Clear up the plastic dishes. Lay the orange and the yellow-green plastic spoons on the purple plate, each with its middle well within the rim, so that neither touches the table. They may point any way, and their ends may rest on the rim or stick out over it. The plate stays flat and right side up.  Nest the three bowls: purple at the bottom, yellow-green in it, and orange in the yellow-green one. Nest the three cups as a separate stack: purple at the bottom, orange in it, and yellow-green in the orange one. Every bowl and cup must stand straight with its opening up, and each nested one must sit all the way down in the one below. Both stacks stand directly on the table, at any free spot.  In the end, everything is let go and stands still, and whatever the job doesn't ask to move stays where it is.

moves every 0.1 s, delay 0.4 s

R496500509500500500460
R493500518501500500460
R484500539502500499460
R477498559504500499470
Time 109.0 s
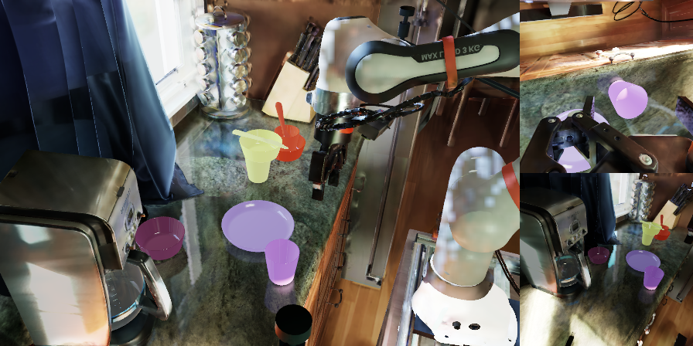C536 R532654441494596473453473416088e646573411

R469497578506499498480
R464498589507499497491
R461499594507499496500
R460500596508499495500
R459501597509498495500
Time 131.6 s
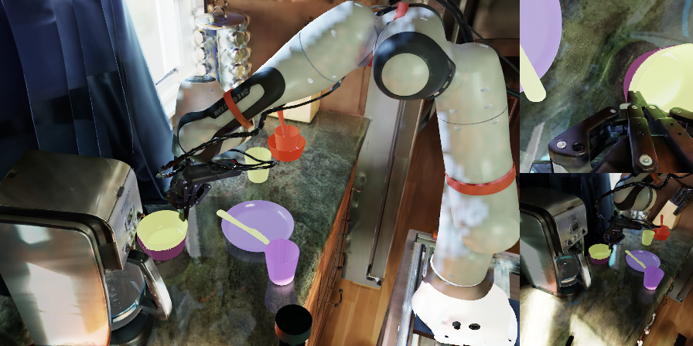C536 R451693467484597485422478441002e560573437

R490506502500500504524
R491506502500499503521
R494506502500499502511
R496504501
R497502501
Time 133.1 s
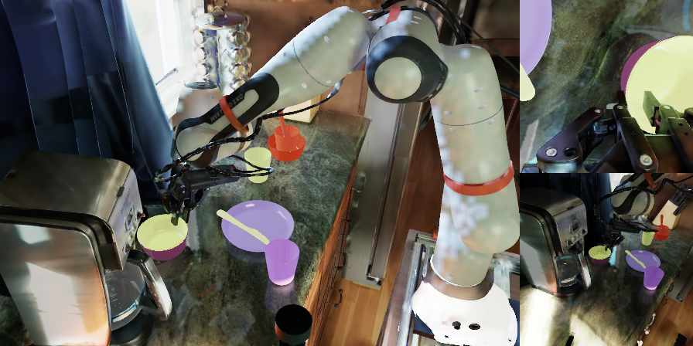C536 R448695468480597485423475441026e558574438

R521456522502502499518
R537449539504503498514
R548447552506504498500
R558454560508506497500
R563462561508507497500
R565471560509507497500
R564476559509507497500
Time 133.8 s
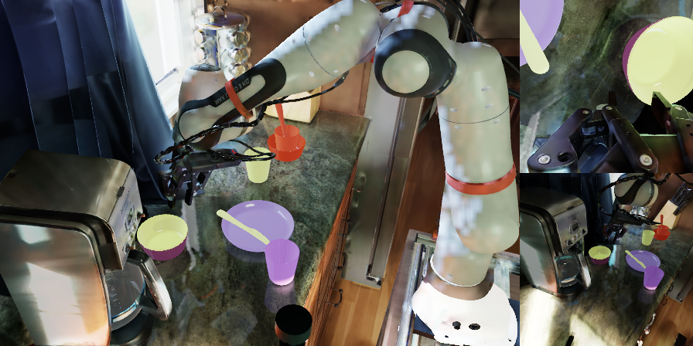C536 R450685476477597488423475441044e562571439

R563480560510508497500
R561483561510508497500
R559485562511508498500
R557487563511509499500
R555490563512508499500
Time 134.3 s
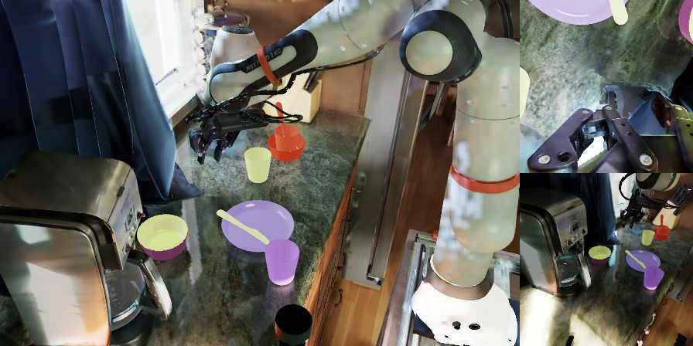C536 R467672503477597501419482445044e574566440

R555491563512508499500
R554493563511507499500
R553495564511507499500
R552497565510506498500
R551500566510505498500
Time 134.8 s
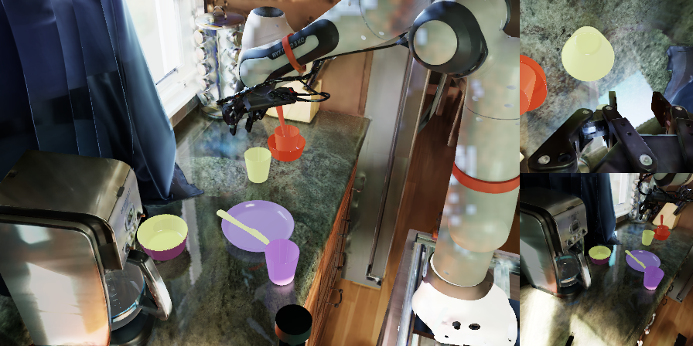C536 R487667530481597516413490452044e581564443

R544504561508504498500
R537505557507503497500
R525505544505501498500
R515504533504500499500
R506503520
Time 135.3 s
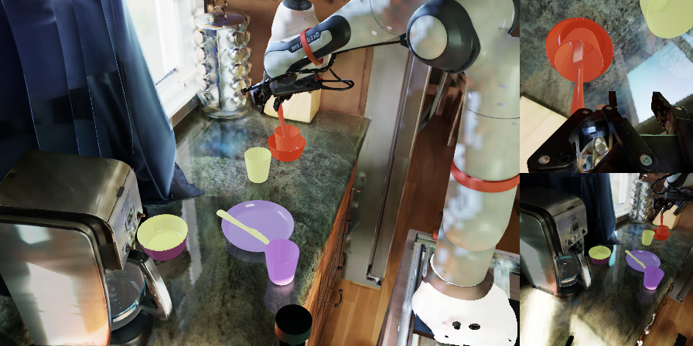C536 R506665555483594529409496460044e583565446

R501502511
R499500506
R499500504
R500499503
hold
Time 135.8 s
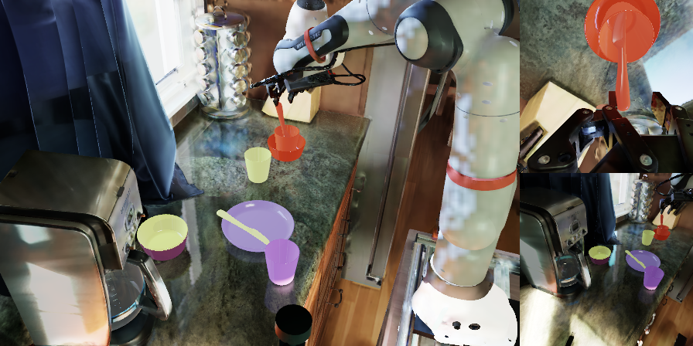C536 R515666569486593533408500461044e581566450

hold
hold
R499500498
R499501498
hold
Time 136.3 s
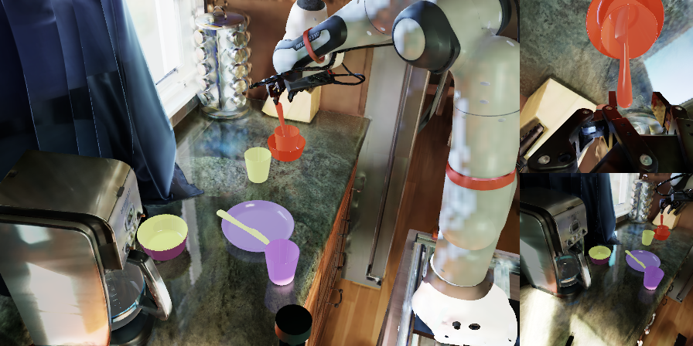C536 R516666570485593534408500461044e580567451

hold
hold
hold
hold
R501507501500501500500
